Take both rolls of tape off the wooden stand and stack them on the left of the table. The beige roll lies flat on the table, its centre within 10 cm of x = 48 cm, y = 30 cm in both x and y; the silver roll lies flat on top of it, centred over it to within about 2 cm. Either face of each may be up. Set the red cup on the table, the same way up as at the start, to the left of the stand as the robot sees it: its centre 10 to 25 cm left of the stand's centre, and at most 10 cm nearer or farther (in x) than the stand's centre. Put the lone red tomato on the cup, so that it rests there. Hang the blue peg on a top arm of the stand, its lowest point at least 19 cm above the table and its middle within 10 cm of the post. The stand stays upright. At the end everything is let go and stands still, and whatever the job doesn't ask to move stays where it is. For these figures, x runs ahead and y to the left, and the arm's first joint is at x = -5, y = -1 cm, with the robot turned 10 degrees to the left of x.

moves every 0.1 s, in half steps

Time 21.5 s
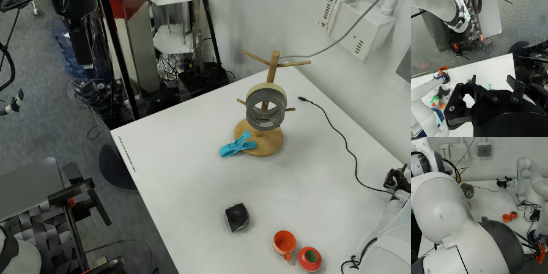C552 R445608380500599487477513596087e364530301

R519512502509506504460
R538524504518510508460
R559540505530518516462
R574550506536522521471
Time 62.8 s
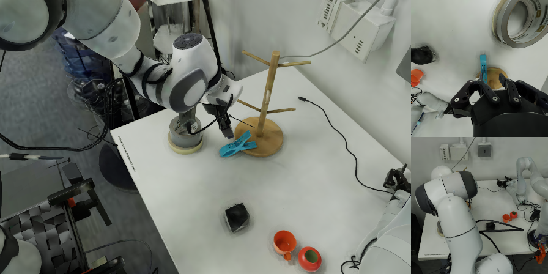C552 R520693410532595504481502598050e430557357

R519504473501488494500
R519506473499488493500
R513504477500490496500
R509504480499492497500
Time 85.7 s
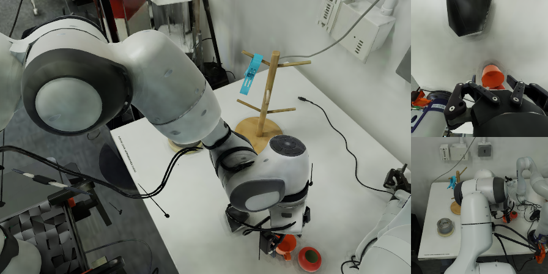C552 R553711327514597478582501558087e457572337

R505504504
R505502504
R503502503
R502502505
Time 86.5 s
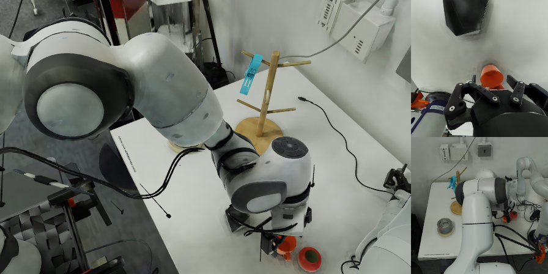C552 R554711327514597480582500557087e458572336

hold
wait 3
R498500499500500500460
R498498499500500500460
R498498499500500500460
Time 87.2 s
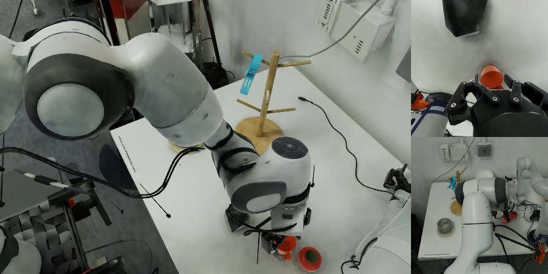C552 R554712328514597480582500557071e458572336

R496498498500500500460
R496498498500500500460
R496498498499500502460
R496498498499500502460
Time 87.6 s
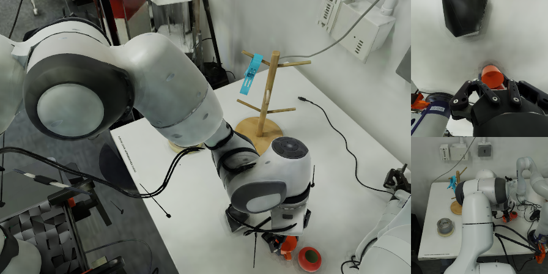C552 R554712328514597480583500556058e458572336

R496496498499500502460
R494466504
R490436507499498502490
R471410539499488502490
R447392568500480504490
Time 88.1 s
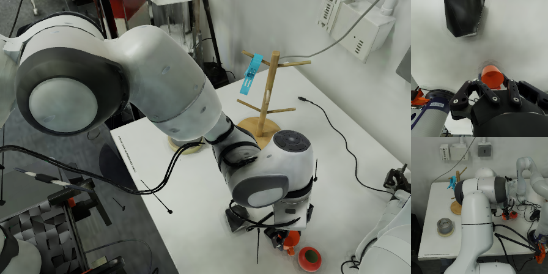C552 R555706331515597482581499559058e455568337

R427404581497476505490
R417420580497476507490
R417438570495476506490
R433456540494482504490
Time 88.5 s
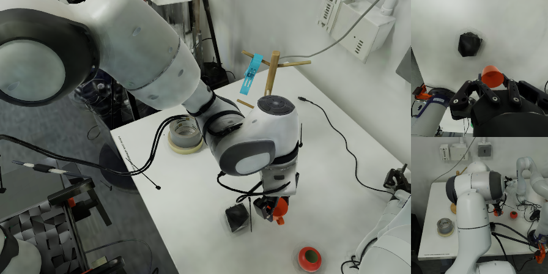C552 R548696344515598485574499567058e448560339

R439462538494482504490
R440464540494480504490
R436460552492476503490
R445464543495482502490
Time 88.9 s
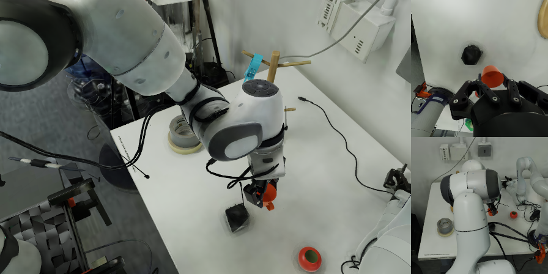C552 R540692354516598485567500574058e443555341

R442466548493480501490
R442466550493480501490
R437466559491476500490
R446470546493482501490
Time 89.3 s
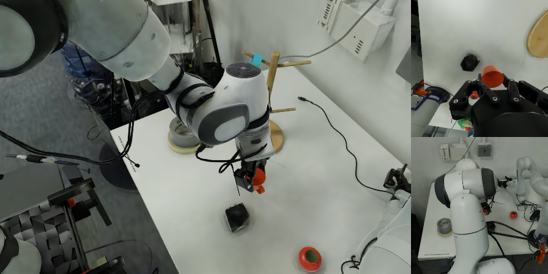C552 R534689364517597486558501581058e438552343

R444472549493482501490
R443474551492482498490
R438474557490478498490
R446478546492484498490
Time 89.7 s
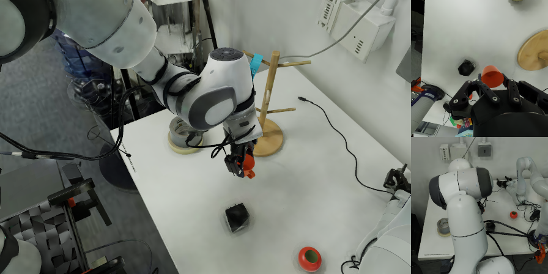C552 R528687374519597486548503587058e434550345

R446480550490484498490
R445482552490482498490
R444482560489480495490
R450484545491486496490
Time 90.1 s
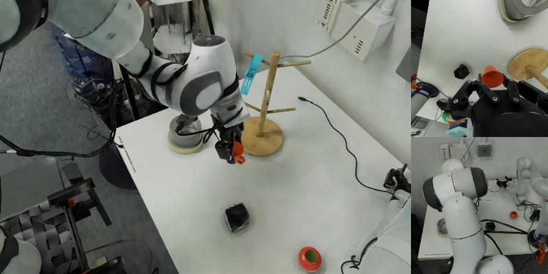C552 R521687384522597485539505592058e430549348

R454488552491486496490
R459490556491486496490
R461492566489484495490
R471492553491488496490
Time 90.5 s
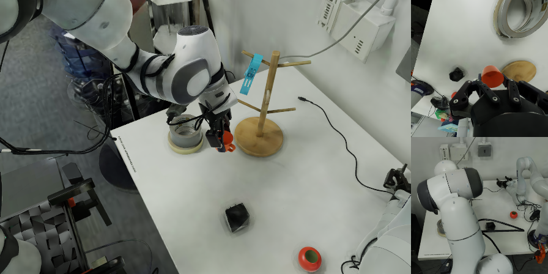C552 R515687394524596485530507595058e427549351

R482496562494490495490
R492502569494490495490
R496508580494490495490
R500512566494492495490
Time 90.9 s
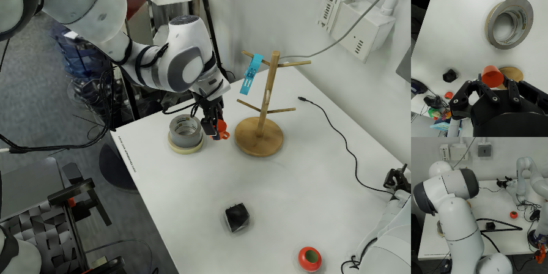C552 R511686405525596487524507597058e425551354

R507516571494494495490
R511518576495494496490
R514520588495496496490
R514518570
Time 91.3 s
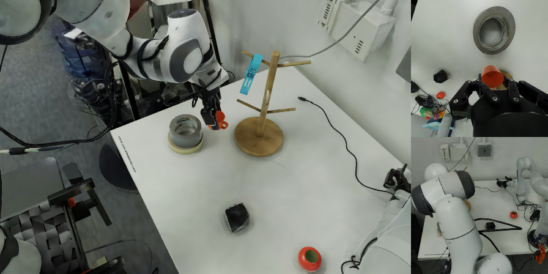C552 R511688416526596488519507598058e426556359

R516520576497498497490
R520522580499498497490
R522524592501500498490
R518522575
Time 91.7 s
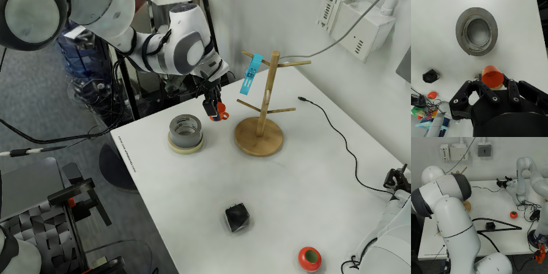C552 R512691427527596489516506599058e428562363

R521526578502502501490
R526528582504502502490
R530528593
R527524576503502503490
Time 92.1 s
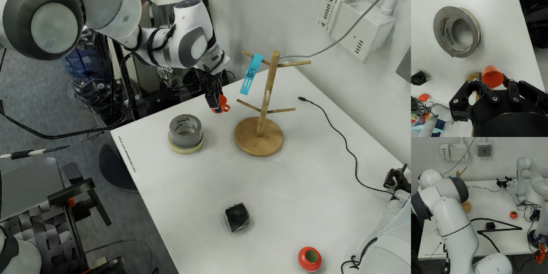C552 R514694438526596491516505599058e430570367

R527530579503500503490
R530534582505500504490
R533538590505500503490
R530532573
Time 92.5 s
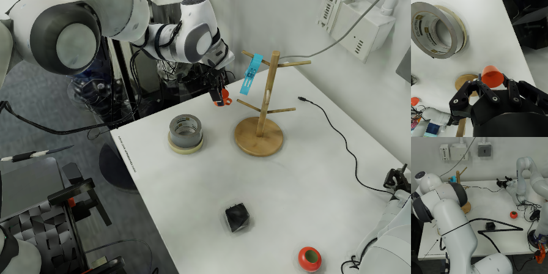C552 R516697449525597494515502599058e433580370

R528540564
R525544556504500502490
R523544550
R521540545
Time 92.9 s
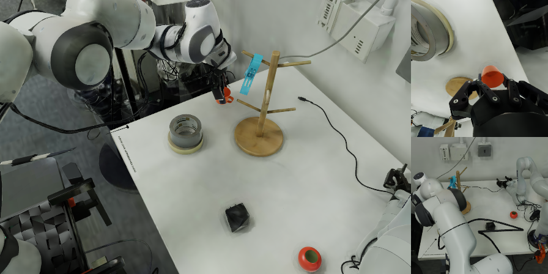C552 R518703456524597496515501599058e435590373

R519530535
R517526525
R512524517
R510522511
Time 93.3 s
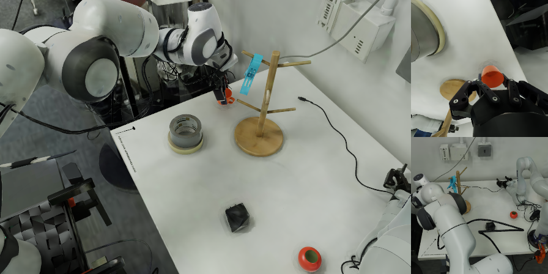C552 R519707459524597496515500599058e436598373

R507522508
R506522507
R506522507
R506518507
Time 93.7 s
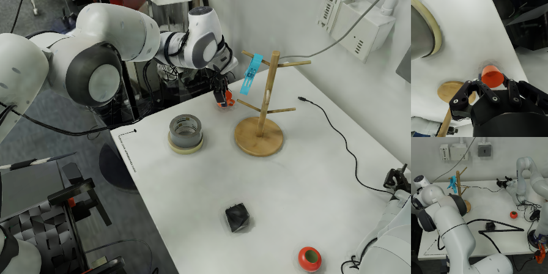C552 R519710459524597496515500599058e437601374

R506512507
R505506504
R505502504
R503500503
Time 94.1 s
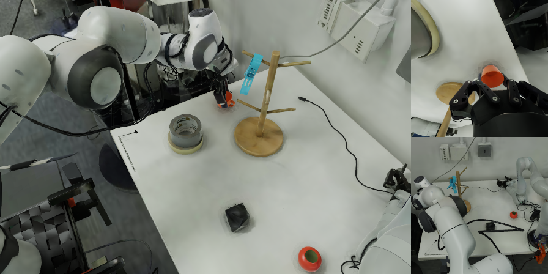C552 R520711459524597496515500599058e437602374

R503500503
R503502503
R504502502
hold
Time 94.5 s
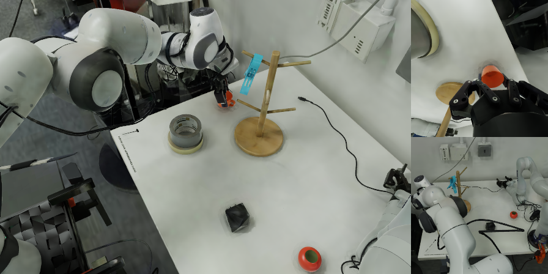C552 R520711460524597496515500599058e437604373

hold
hold
hold
hold
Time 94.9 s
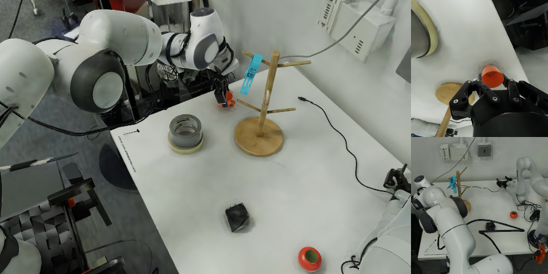C552 R520711460524597496515500599058e438604373

hold
R498498499500500500530
R498498499500500500530
R498498499500500500530
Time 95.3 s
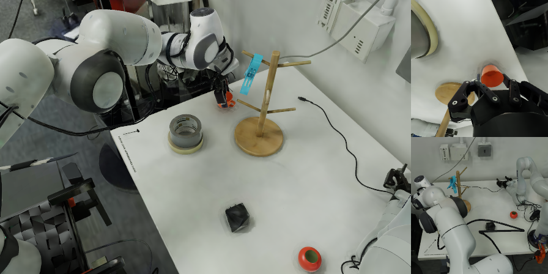C552 R520711460524597496515500599065e438604373

R499498497500500500522
R496468498500500500514
R492438498500500500505
R479412468494500499500
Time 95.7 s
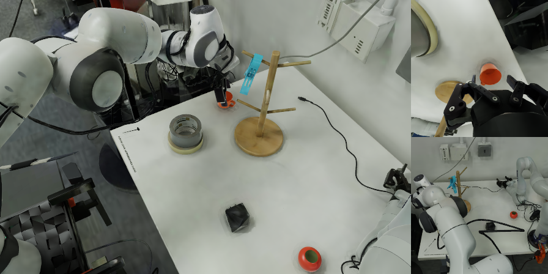C552 R521708461524597497515499599087e437601373

R465398433487498499500
R456416400484498497500
R450438380482498496500
R449458371481498493500
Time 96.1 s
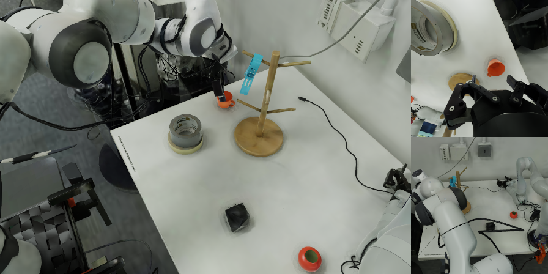C552 R517697453524597492514505599087e435586372

R461476394485500493500
R465482394488500492500
R470482394491502491500
R472480384489502490500
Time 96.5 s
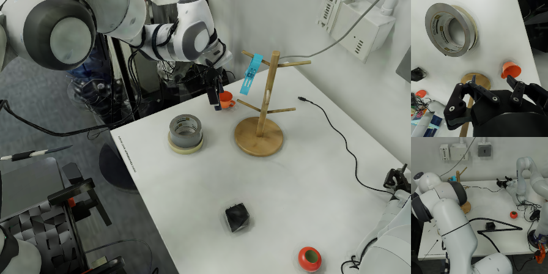C552 R514696440526595485512512599087e431575369

R477480406493504492500
R480478405495504491500
R484478400495504491500
R486478388495502491500
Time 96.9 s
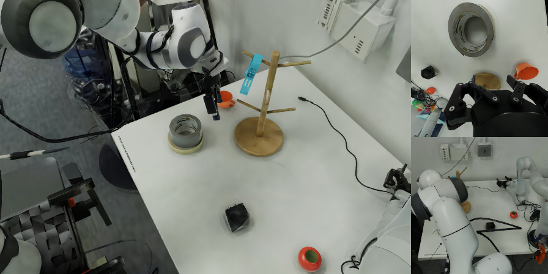C552 R513695428528594481512516598087e429568367

R487480408497504492500
R492480408499504493500
R495480405499504493500
R500482394500504491500
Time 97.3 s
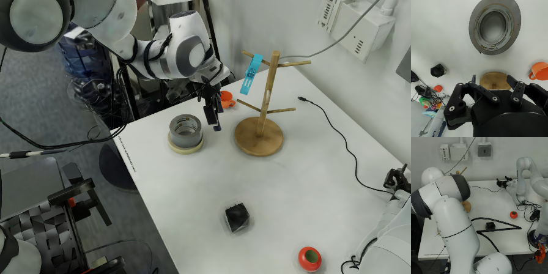C552 R513694416529593478512519597087e428562363

R498484413500504491500
R501484412502504492500
R506484410503504495500
R513484400503504495500
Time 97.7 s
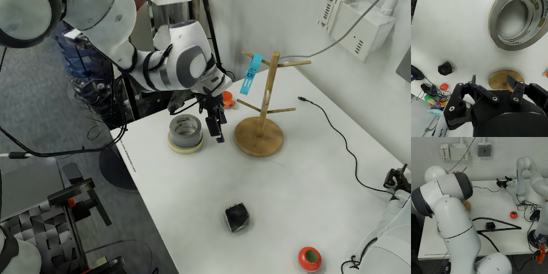C552 R516693405531592476513521597087e428559360

R509486418504504495500
R514486416506504496500
R519488416508504497500
R526488406508502497500
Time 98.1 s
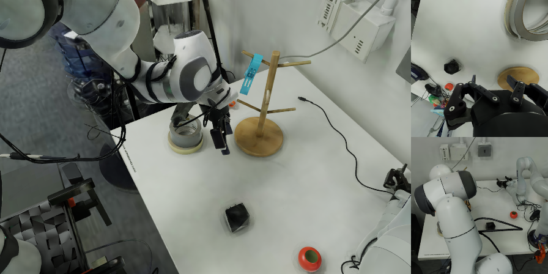C552 R519693395531592476515520597087e429556358

R518488422506500496500
R523488422506500496500
R525488421508502497500
R531490413510502498500
